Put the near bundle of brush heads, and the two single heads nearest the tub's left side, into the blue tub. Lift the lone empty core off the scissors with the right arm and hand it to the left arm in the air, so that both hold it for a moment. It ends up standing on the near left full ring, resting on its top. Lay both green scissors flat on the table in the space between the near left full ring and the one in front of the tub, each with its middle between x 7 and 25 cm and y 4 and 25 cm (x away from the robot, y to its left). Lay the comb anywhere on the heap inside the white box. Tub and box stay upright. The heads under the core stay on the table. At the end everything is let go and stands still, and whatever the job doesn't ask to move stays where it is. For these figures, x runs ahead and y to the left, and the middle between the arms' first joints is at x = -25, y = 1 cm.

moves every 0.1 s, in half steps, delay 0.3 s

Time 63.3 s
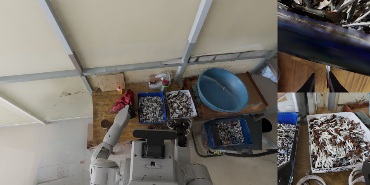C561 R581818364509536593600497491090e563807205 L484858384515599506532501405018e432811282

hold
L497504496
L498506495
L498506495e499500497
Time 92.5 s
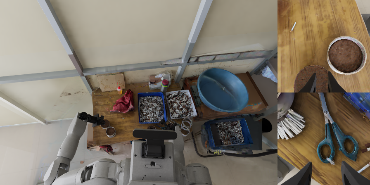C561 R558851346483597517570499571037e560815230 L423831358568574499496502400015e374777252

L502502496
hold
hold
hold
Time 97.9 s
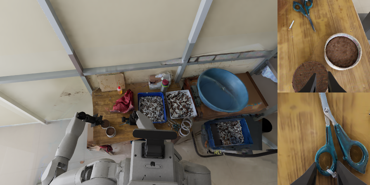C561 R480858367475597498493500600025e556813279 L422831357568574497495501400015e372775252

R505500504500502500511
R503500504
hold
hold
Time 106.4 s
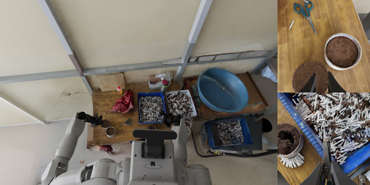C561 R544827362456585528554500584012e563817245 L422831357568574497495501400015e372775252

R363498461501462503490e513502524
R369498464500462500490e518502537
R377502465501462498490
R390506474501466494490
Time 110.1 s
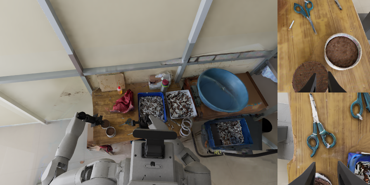C561 R503834352470595499492499600028e589811275 L422831357568574497495501400015e372775252

R645500531501528489500
R636502525499526497500
R631508518498526504500e564476455
R629512513498526499500e563474461
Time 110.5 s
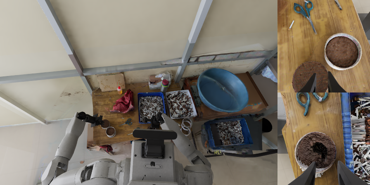C561 R529835356474596502511501599028e604807269 L422831357568574497495501400015e372775252

R636510516497526492500
R632522521494526484500
R623536521494526480500
R603562516491524478500
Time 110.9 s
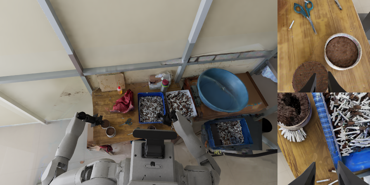C561 R555834361474596507528501596028e616803263 L422831357568574497495501400015e372775252

R589578514492524479500
R562568510492516480500
R536550504492508485500
R513524502495502493500
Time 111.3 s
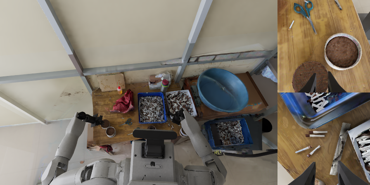C561 R578842366488599507545499589028e622799262 L422831357568574497495501400015e372775252

R507500508
R503496504
hold
hold
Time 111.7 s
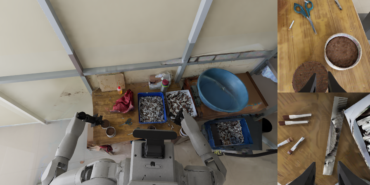C561 R584852366498600502550499587028e622799263 L422831357568574497495501400015e372775252

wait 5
R500504500
R501510498499500497500
R501514498
R499516497497500496500
R497518496
R497516496496500498500e477516498
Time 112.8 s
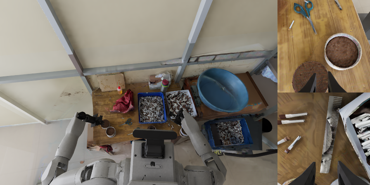C561 R585852367499600503550498587028e622799263 L422831357568574497495501400015e372775252

R498514499e471518495
R494516499
R492520494
R496522494
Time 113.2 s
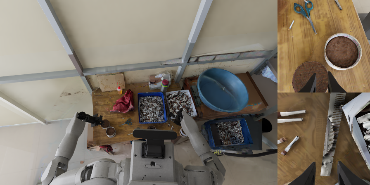C561 R586854367501600501551498586028e621800263 L422831357568574497495501400015e372775252

R496518498e476514491
R495518497e471516491
R493520497
R492520494
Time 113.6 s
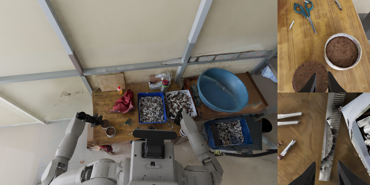C561 R586857367501600501551498586028e617802263 L422831357568574497495501400015e372775252

R497520496
R496520498e473514492
R500500500
R500500500
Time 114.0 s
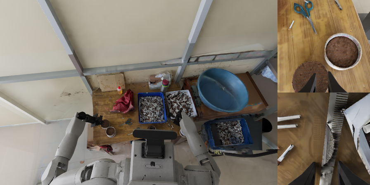C561 R585859367500600501551499586028e614804262 L422831357568574497495501400015e372775252

R501500498
hold
R501502498
R501506498
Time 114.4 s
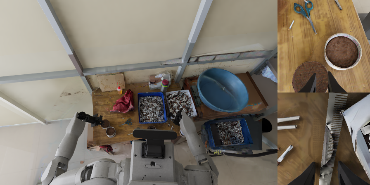C561 R585859367500600501551499586029e612805262 L422831357568574497495501400015e372775252

R501506498499500502471
R499504497499500502471
R501504498500500500484
R497504496500500500486
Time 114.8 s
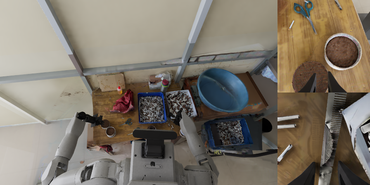C561 R586859367500600501551499586022e612805262 L422831357568574497495501400015e372775252

R497504496499500502486
R499504497499500502486
R493496492501508503490
R489488490502516505490
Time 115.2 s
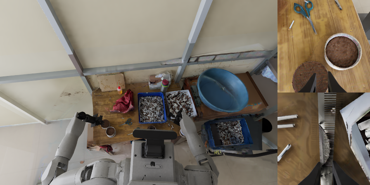C561 R586859367500600501551499586015e612805261 L422831357568574497495501400015e372775252

R482480487505524509490
R477472491506526510490
R479466492509526509490e430532466
R479466492507526508490e395542465
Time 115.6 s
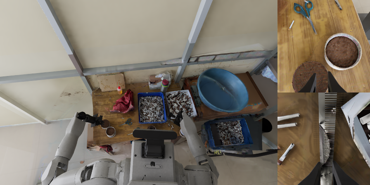C561 R585858366498600502557500582015e610806259 L422831357568574497495501400015e372775252

R479478497505518507490e416532477
R480488499505508504490e452516490
R488494501
R503494504
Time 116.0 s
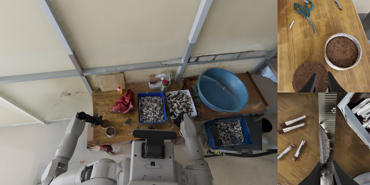C561 R584853364494600506570500571015e602810254 L422831357568574497495501400015e372775252

R505494504
R504494506
R504494506
R503496504
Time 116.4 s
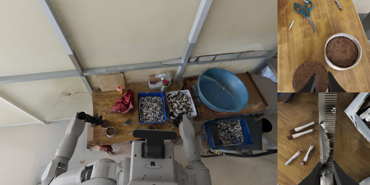C561 R581853363492599507571500570015e596812252 L422831357568574497495501400015e372775252

R503496504
hold
hold
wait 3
R500482500507500508490
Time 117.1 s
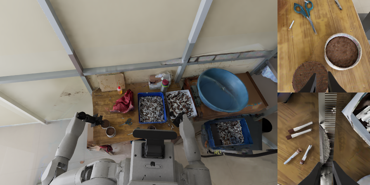C561 R581852363492599508571500570015e596812252 L422831357568574497495501400015e372775252

R497464501513498515490
R497432501517490519490
R488418497515478520490e494502490
R499420515512474517490e514496518
R516434536509478509490
R534460567501476498490
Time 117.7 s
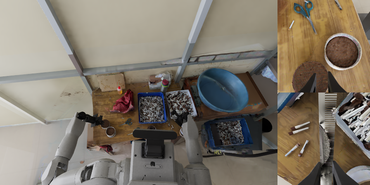C561 R583842365483597516567500574015e596812251 L422831357568574497495501400015e372775252

R553478589496474489490
R562508607493470486490e588446617
R565524613493468486490e588436622
R572554605494468484490e572440610
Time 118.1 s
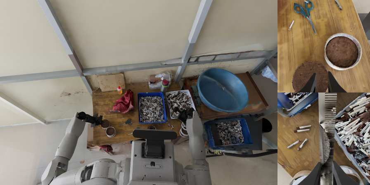C561 R586832372476596516554500584015e601810259 L422831357568574497495501400015e372775252

R577574599493470481490e545448601
R557566576493480481490e528458580
R535550552494490484490e515470561
R514520527497496492516
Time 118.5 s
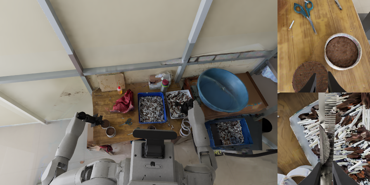C561 R595838388482598508536500593015e612802277 L422831357568574497495501400015e372775252

R505500509500500500516
R500500500500500500514
R499502497
R497504496
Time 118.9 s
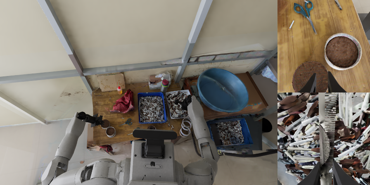C561 R601846397490599504530499596022e615797288 L422831357568574497495501400015e372775252

R497504496
R497504496
hold
hold
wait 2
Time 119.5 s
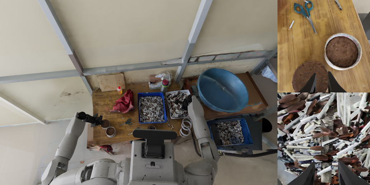C561 R601846397490599504530499596029e615796288 L422831357568574497495501400015e372775252

hold
R500484500
R500470500
R506446492
R511434481e563464488
R523430462e584454472
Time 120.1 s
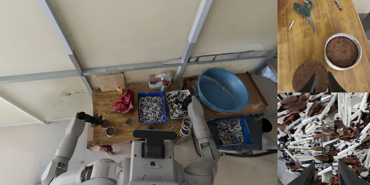C561 R601845397490599504529499596029e616796287 L422831357568574497495501400015e372775252

R538434445e594448456
R542444454
R528466460
R508490479e531478486
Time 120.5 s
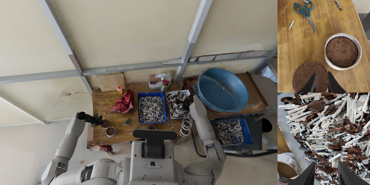C561 R601834392489599504529500596029e625791284 L422831357568574497495501400015e372775252

R494502488e520484494
hold
R508492506
R506492505
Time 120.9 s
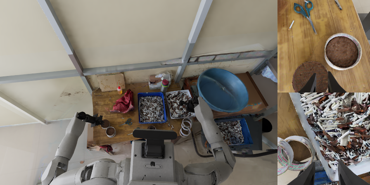C561 R604828385490599503529500596029e634786279 L422831357568574497495501400015e372775252

R503496504
R501496503
hold
hold
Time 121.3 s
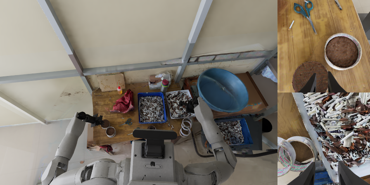C561 R605828385490599503529500596029e635785279 L422831357568574497495501400015e372775252

hold
hold
hold
hold
hold
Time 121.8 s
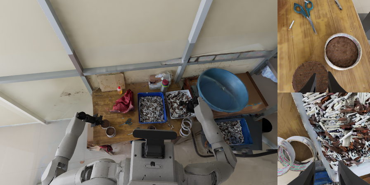C561 R605828385490599503529500596029e635785279 L422831357568574497495501400015e372775252

hold
hold
hold
hold
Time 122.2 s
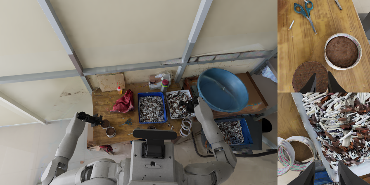C561 R605828385490599503529500596029e635785279 L422831357568574497495501400015e372775252

hold
hold
hold
hold
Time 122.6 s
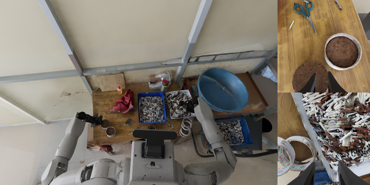C561 R605828385490599503529500596029e635785279 L422831357568574497495501400015e372775252

done
